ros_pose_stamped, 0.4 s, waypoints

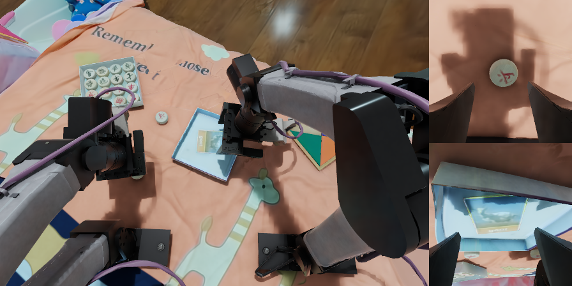R 273 -15 42, -3 19 -98, -100 2 4, 87. L 176 215 54, 32 5 -95, 16 -99 1, 63. Camera 49 -11 601, 35 3 -94, 4 -100 -2
right_pose: {position: {x: 0.2728, y: -0.0147, z: 0.0421}, orientation: {x: -0.694, y: 0.713, z: 0.081, w: 0.057}}
right_gripper: {position: 0.0870}
left_pose: {position: {x: 0.1759, y: 0.2146, z: 0.0543}, orientation: {x: -0.983, y: -0.081, z: -0.164, w: 0.011}}
left_gripper: {position: 0.0628}

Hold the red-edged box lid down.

right_pose: {position: {x: 0.2678, y: -0.0109, z: 0.0129}, orientation: {x: -0.695, y: 0.712, z: 0.070, w: 0.064}}
left_pose: {position: {x: 0.1750, y: 0.2109, z: 0.0253}, orientation: {x: -0.984, y: -0.081, z: -0.159, w: 0.010}}
left_gripper: {position: 0.0620}
